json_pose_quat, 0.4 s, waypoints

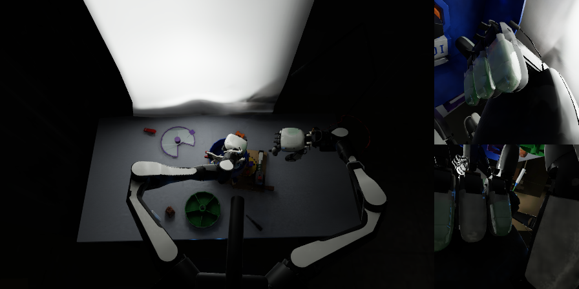R 422 -201 148, -60 32 -74, -25 -95 -20, 35, tips 43 100 66, 49 43 74, 19 76 -1, 32 72 -13, 47 73 -29. L 428 -11 86, -4 -22 -97, 98 -21 0, 43, tips 12 -107 68, 19 -42 74, 9 -76 -4, 27 -74 -14, 44 -77 -30. Camera -31 42 1209, 42 2 -91, 5 -100 0
{"right": {"position": [0.422, -0.201, 0.148], "rotation": [0.138, -0.927, 0.087, 0.336], "gripper": 0.035, "thumb": [0.043, 0.100, 0.066], "index": [0.049, 0.043, 0.074], "middle": [0.019, 0.076, -0.001], "ring": [0.032, 0.072, -0.013], "little": [0.047, 0.073, -0.029]}, "left": {"position": [0.428, -0.011, 0.086], "rotation": [0.072, 0.773, 0.624, -0.086], "gripper": 0.043, "thumb": [0.012, -0.107, 0.068], "index": [0.019, -0.042, 0.074], "middle": [0.009, -0.076, -0.004], "ring": [0.027, -0.074, -0.014], "little": [0.044, -0.077, -0.030]}}

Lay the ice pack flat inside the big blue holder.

{"right": {"position": [0.422, -0.200, 0.148], "gripper": 0.040, "thumb": [0.044, 0.100, 0.066], "index": [0.048, 0.044, 0.074]}, "left": {"position": [0.428, -0.011, 0.085], "rotation": [0.075, 0.773, 0.624, -0.088], "gripper": 0.044, "thumb": [0.012, -0.106, 0.068]}}
